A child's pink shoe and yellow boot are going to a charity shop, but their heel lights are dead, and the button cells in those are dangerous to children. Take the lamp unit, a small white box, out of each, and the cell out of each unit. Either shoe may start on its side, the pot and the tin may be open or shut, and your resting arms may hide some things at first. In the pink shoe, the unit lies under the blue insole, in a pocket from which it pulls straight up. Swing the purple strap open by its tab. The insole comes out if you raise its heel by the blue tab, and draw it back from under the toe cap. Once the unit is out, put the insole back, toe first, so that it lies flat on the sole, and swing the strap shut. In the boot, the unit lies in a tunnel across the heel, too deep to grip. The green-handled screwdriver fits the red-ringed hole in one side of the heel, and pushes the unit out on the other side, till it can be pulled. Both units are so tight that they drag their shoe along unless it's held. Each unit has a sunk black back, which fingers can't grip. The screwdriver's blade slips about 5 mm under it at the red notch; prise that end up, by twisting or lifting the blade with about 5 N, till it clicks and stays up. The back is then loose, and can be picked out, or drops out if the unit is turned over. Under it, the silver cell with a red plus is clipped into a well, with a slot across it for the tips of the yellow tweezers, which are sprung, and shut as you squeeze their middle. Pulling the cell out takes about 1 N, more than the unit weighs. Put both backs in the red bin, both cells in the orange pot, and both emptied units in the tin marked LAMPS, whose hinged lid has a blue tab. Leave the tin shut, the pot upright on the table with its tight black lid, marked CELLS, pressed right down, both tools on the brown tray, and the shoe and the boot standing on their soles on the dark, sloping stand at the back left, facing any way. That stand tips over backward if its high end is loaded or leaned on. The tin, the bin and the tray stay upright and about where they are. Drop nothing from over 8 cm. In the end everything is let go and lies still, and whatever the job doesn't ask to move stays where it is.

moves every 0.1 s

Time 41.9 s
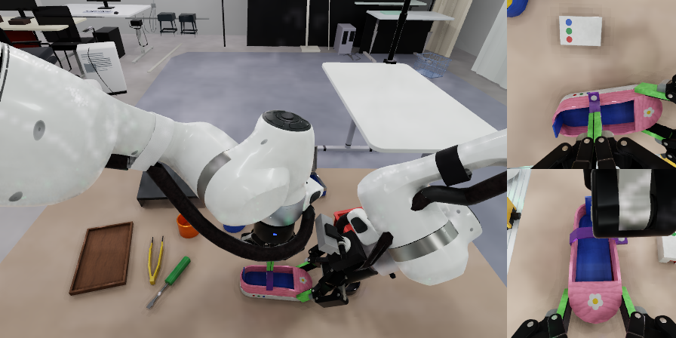C538 R526648332428570503504499600059e624520276 L511638336499600502600501495000e425521268

L500507500
L500503499
L500499499
L500494499
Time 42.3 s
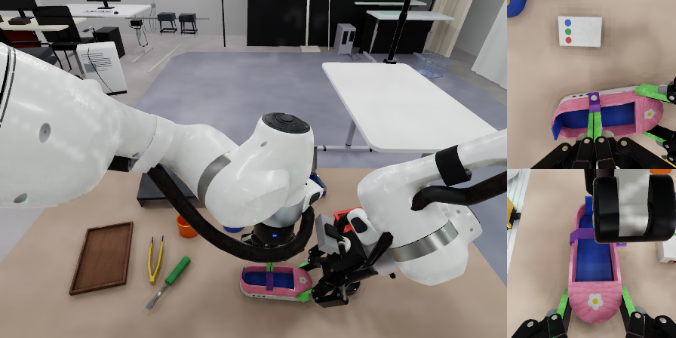C538 R526648332428570503504499600059e624520276 L511638336499600502600501495000e426521268

L500490499
L500486499
L500491499
L500497499
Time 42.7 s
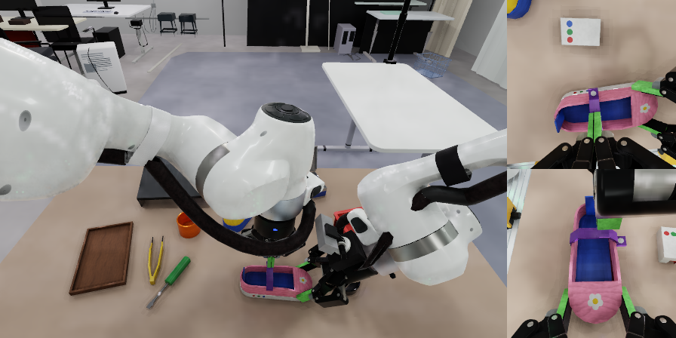C538 R526648332428570503504499600059e624520276 L511634336499600502600501495000e424521267

hold
hold
hold
hold
R500500500500500500519
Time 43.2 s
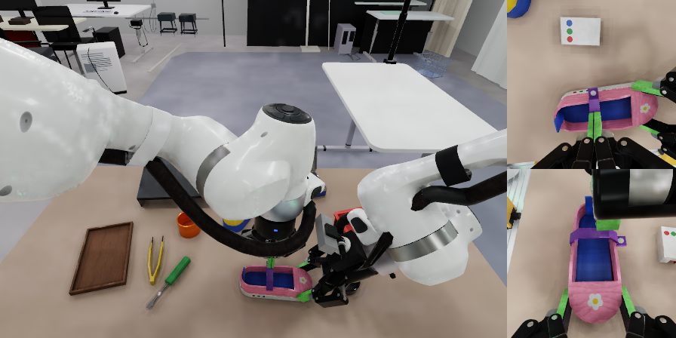C538 R526648332428570503504499600059e624520276 L511634336499600502600501495000e424521267

R501500500500500500519
R501500500500500500519
R500500500500500500512
R505494500 L500500499500506499540
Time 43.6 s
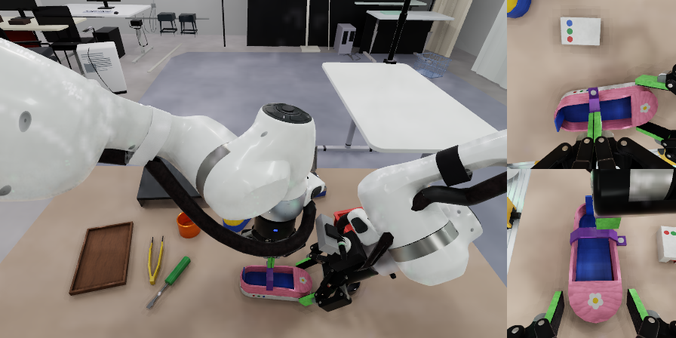C538 R527648332428570503504499600078e626521274 L511634336499600502600501493001e424521267

R511488500 L501501499500512499540
R523475499 L504502498500526497540
R531467498 L507503497500538496540
R527472497 L508504496500543496540
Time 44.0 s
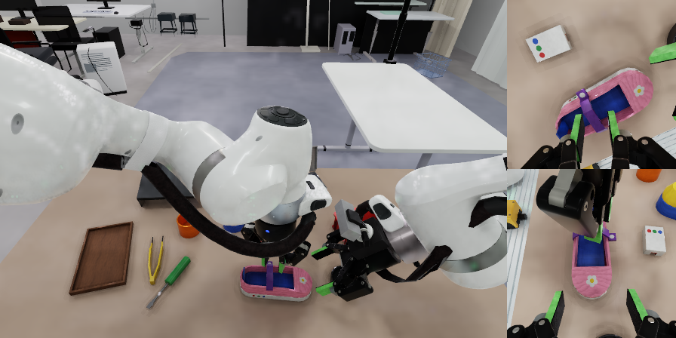C538 R536637332428569504505499600078e639523263 L513635334503600502586498449038e423521267

R518483496 L508504497501545496540
R505496498 L509504497501546495533
L508504496502546495523
L507504497503544495513
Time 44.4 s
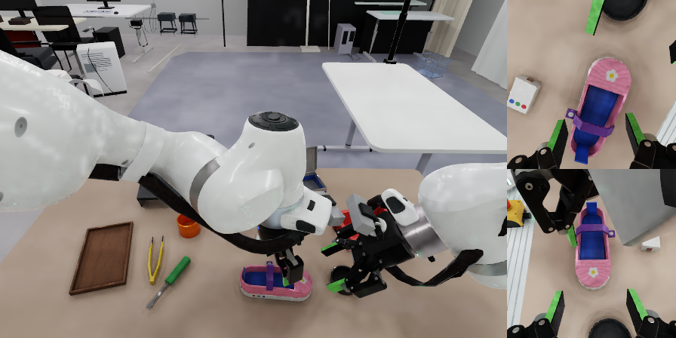C538 R539635332428570504504499600078e641523254 L516636333509600500532497405075e423521267

L508503496503540495500
Re493497498 L505502498502527497500
Re492497497 L503501499502516498500
L502501500501508499500
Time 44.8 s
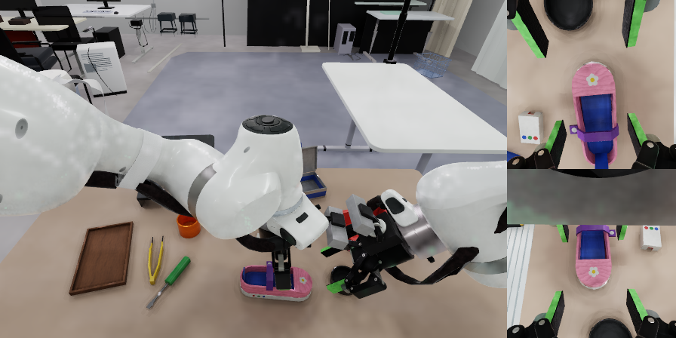C538 R539635331428570504504499600078e640522254 L518637332513599500496500400076e423520267

hold
hold
hold
hold
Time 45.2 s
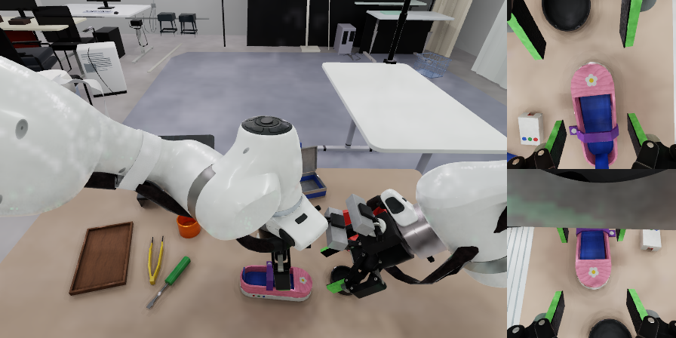C538 R539635331428570503504499600078e640522254 L518637332513599499495500400076e423520267

hold
hold
hold
hold
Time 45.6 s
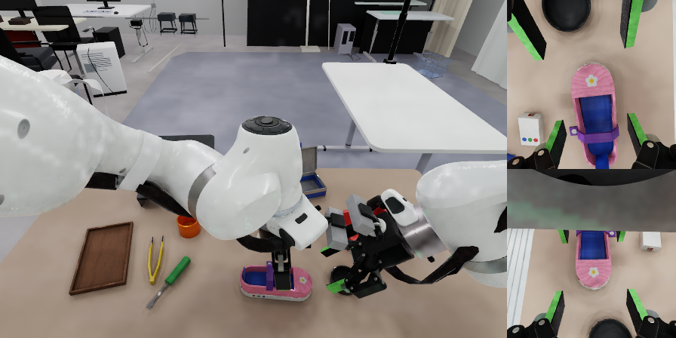C538 R539635331428570503504499600078e640522254 L518637332513599499495500400076e423521267

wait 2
L501506500
L502513501
L502521501
L502524500
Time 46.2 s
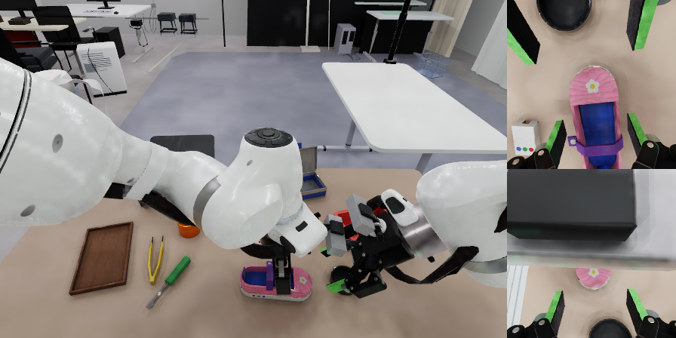C538 R539635331428570503504499600078e640522254 L519643332513599499495500400076e427522268

L501517499
L501510500
L500503500500500499460
L500501500500500499460
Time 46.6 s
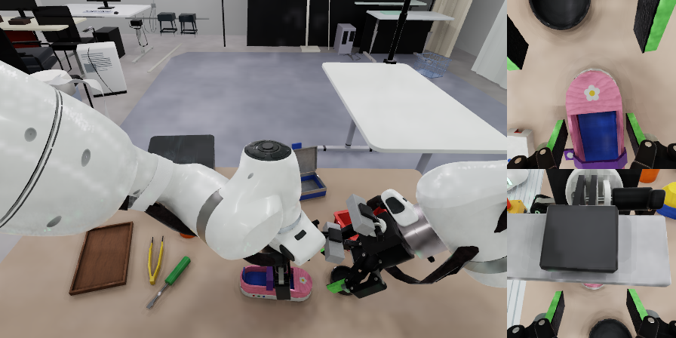C538 R539635331428570503504499600078e640522254 L519647332514599499495500400068e429523268

L500501499500500500460
L500500499500500500460
L500500500500500500460
L500500500500500500460
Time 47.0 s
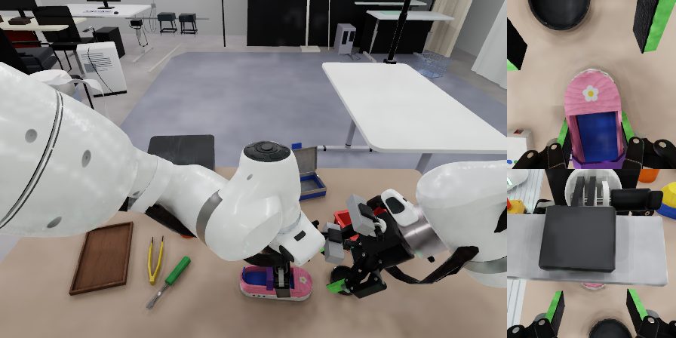C538 R539635331428570503504499600078e640522254 L519648332514599499495500400057e429523268

L499492500500500500460
L499484500
L489478509501494501490
L480479518501489502490
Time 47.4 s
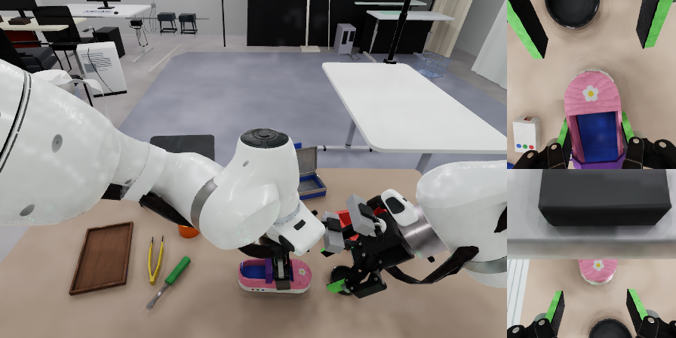C538 R539635331428570503504499600078e639522254 L517641335514599501501500400057e425521268

R493500500501497499460 L468480529502485502490
R486501501502495497460 L463477533502481502490
R469503503503490494460e463487521 L458478537503479502490
R457505505504486492469 L459481536503479501490
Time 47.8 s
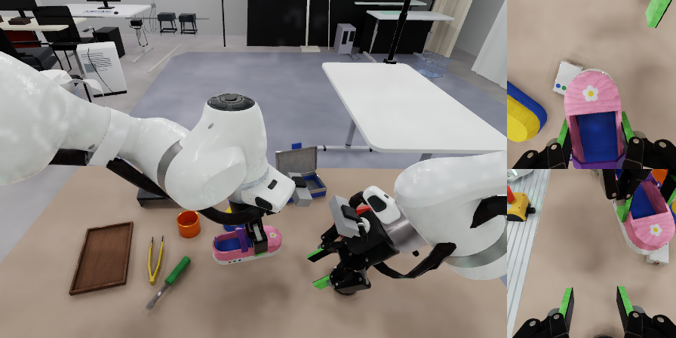C538 R530636331432574498492495600052e630520259 L501632350511599507531504405057e416519268

R448505506504483491478 L460487536503479500490
R448504508504482491487 L459489537503479500490
R449503507503481492500 L459492538503479500490
R449504508503481493500 L460494538504479500490
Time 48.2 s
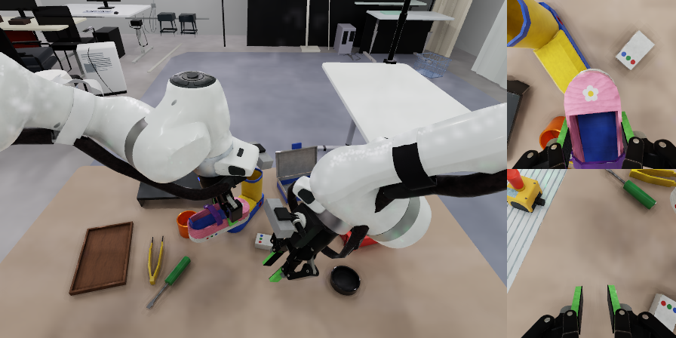C538 R508638333445582485463492593034e603517268 L483628367508599515560507420057e411519269

R448504508503481494500 L461496538504479499490
R448504507502481494500 L460497539504479499490
R448503507501480495500 L459497540504478498490
R448503508500480495500 L460497540505478498490
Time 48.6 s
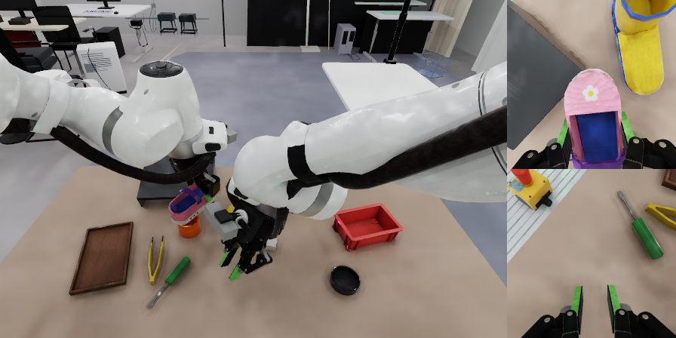C538 R489640335456586474440493579034e580522272 L468627381505598521581509442057e410519271

R448503508499480496500 L461496539505479498490
R448503508499479496500 L460497539505479497490
R451502508498480498500 L461496540505479496490
R453501508498482498500e464542529 L460497540505480496490
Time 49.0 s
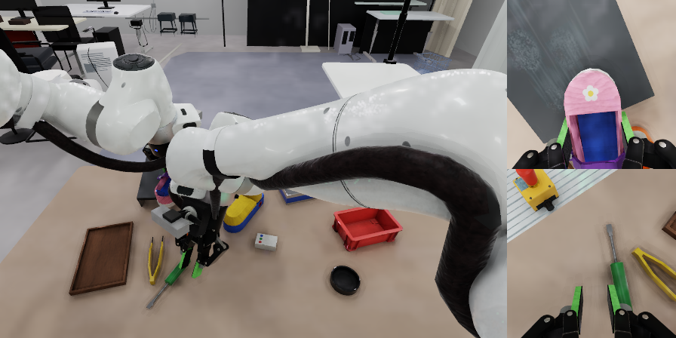C538 R464643337472587459416498554034e556538279 L448626401501595530597507476057e413521276

R468500508498488499500e478532524 L462497539505480496490
R479498507499492499500 L463497539505480495490
R492497502500496499500 L470497531504484496490
R496497501 L477497524503488497490
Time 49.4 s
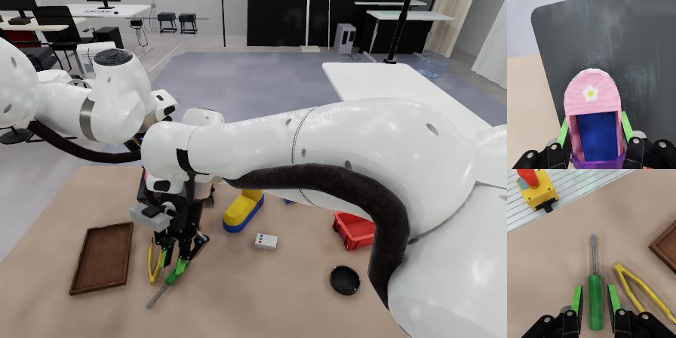C538 R457643338477586455411500545034e550548286 L433625415498593536600501503057e417524282

R501499502 L491504512502494498490e501504508
R501499502 L496513506e501504508
L499513501
R500498501 L501508501
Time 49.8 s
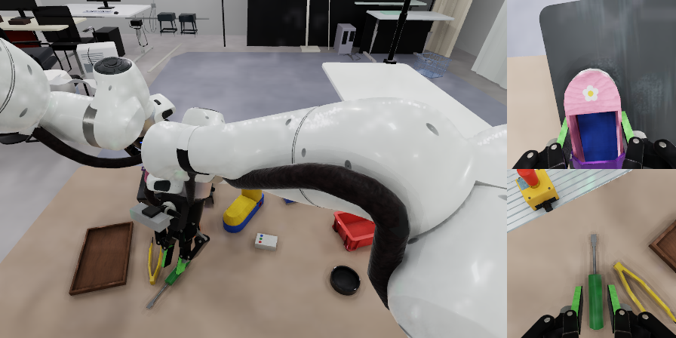C538 R457643338477586455411500545034e550548286 L431629417497593537600500506057e418525285

L502502500501500500517
L500501500501500500517
L500500500500500500517
L500500500500500500511
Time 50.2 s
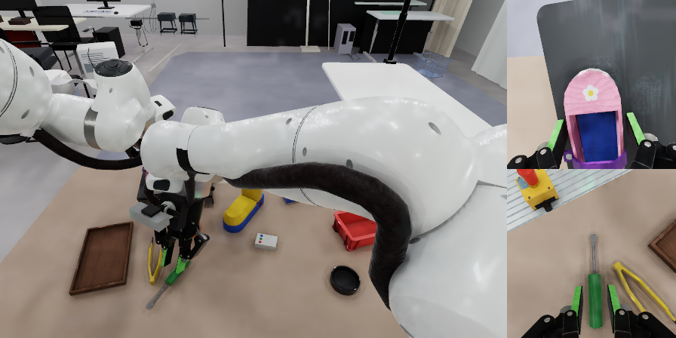C538 R457643339477587455411500545034e550548286 L432630417498593537600500506074e419525285

hold
hold
hold
R500509499
R499518499
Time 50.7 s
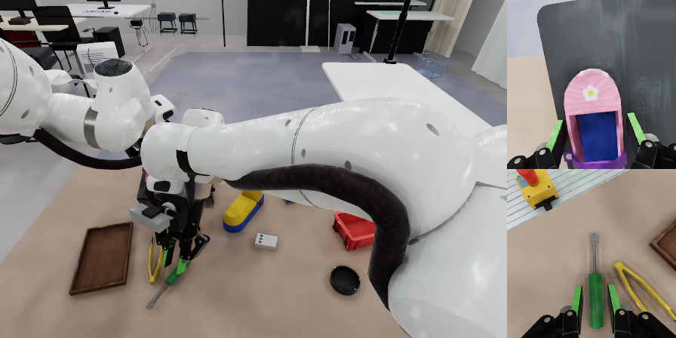C538 R457645339478587456411501546034e550548286 L432630417498593537600500506074e419525285

R498521498
R497515498
R498505498500500501466
R499500499500500501466
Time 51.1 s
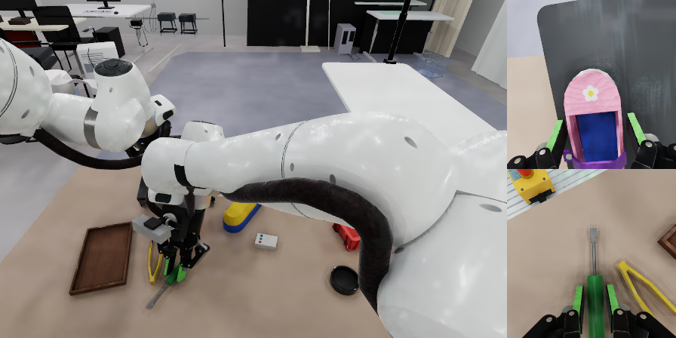C538 R457650338478587456411500546026e548550286 L432630417498593537600500506074e419525285

R499499499500500501470
R500499499499500501479
R500500499499500501481
R500500500499500501481
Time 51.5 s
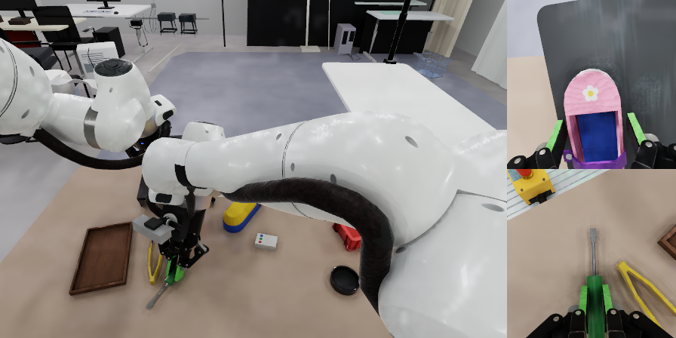C538 R456650338477587456411500546019e549550286 L432630417498593537600500506074e419525285

R500499500500500500481
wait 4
R500492500 L500492498
R500484500 L500484497
R511481499501505498490 L502474493
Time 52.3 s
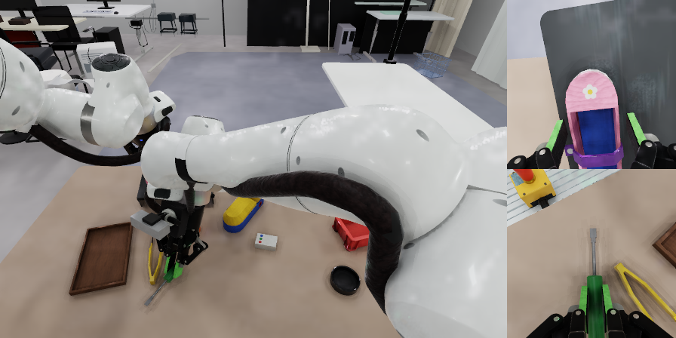C538 R456647338477587456411500546019e549548286 L432627417498593538600500506074e418524283

R523485500502510496490 L504471490499501500500
R540490498503516495490 L518481484501505500506
R548490497504520494490 L530492480502509499506
R553491501505522494490 L543501473503512498505
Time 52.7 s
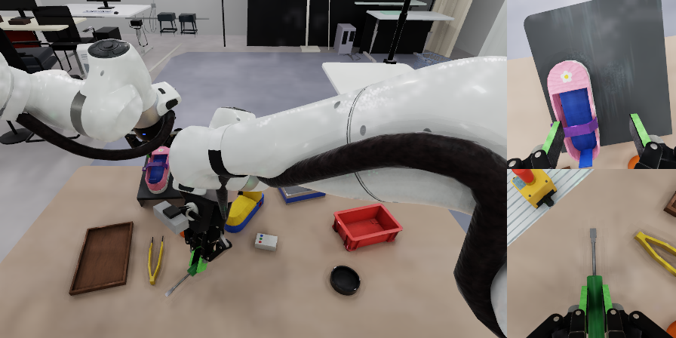C538 R471641338475590464424505565019e560535278 L440618411502592539600499498080e411521277

R551492505505524494490 L547499472504513498500
R548496511504525495490 L548497470505514498500
R548498515504525496490 L548499470506514498500
R546499519504525497490 L547504471506514499500
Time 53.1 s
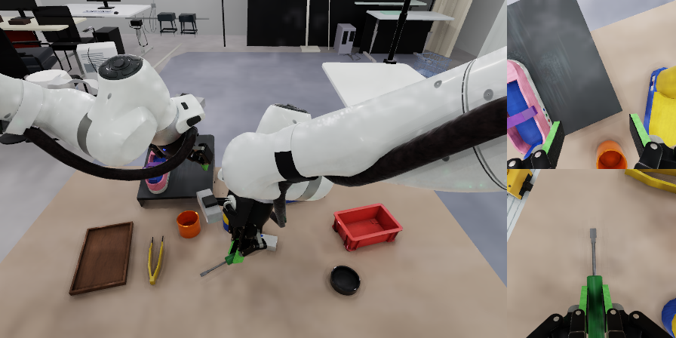C538 R494639344471594482458505591019e578523272 L463618397515589544596497474080e407519271

R546499520504525498490 L547508471506513499500
R544500522503525499490 L545518473506512499500
R544501523503525500490 L542526474506511499500
R542502526503525501490 L535536480506509499500
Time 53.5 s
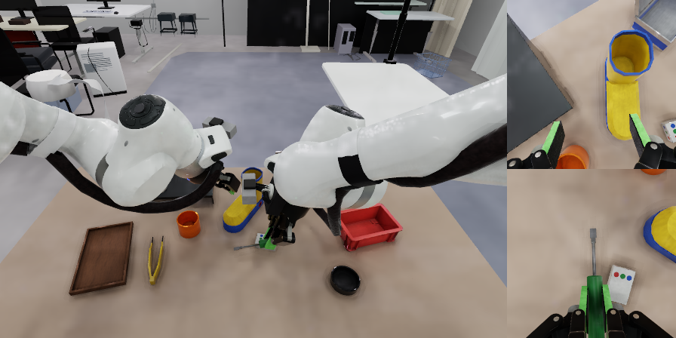C538 R513639354468595498496501600019e592519271 L482627385524584548590499456080e411519271

R541503528503525502490 L531538484505508499500
R538505533502525503490 L520528490504505499500
R534507536502524504490 L513516493502503499500
R528509538502522504490 L504503499
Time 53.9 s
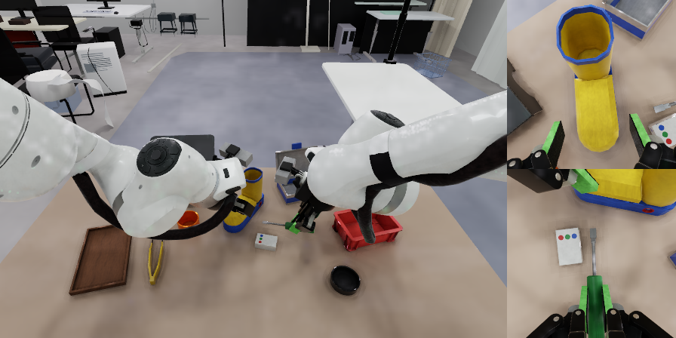C538 R529641368465593513533499594019e596518272 L490638381529582550586500450080e420522275

R525510538502520504490
R516507528501513504490
R509503519500508503490
R503500508500504502490
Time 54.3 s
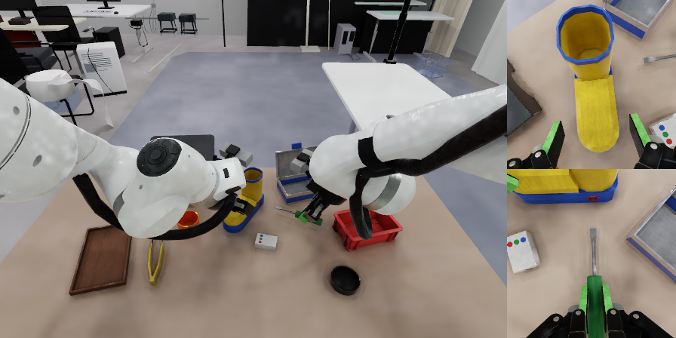C538 R536643378464591521550500587019e590520275 L490638381529582549586500450080e420522275

R501500503
hold
hold
hold
R491504504 L501506501
